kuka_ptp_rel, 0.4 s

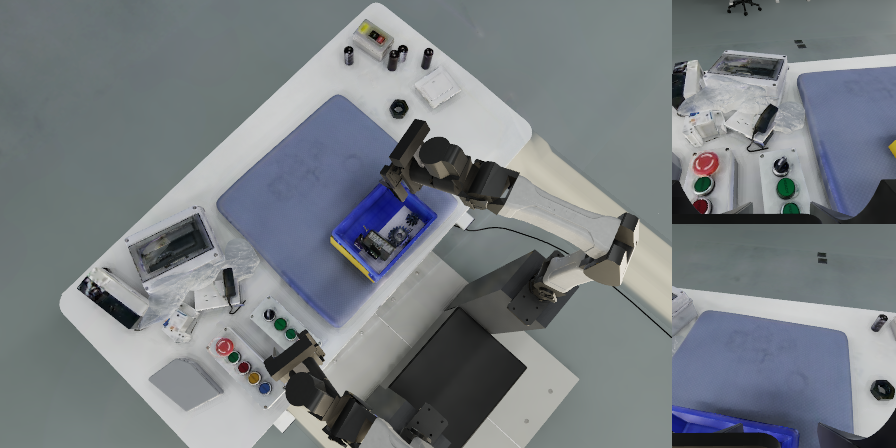R joints 15 91 86 -31 4 3, 435 -146 251, 81 13 -57, 16 -99 0, 66. L joints 10 67 46 -10 17 10, 352 270 180, 87 -14 -48, -16 -99 -1, 51. Camera 268 211 1292, 16 -17 -97, -73 -68 0

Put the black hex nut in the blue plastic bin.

R: PTP_REL {A1 -15.18, A2 12.52, A3 8.72, A4 -1.79, A5 -13.98, A6 -13.90}
R: GRIP(67.0)
L: PTP_REL {A1 1.06, A2 -1.97, A3 0.55, A4 -2.74, A5 1.03, A6 0.69}
L: GRIP(50.2)
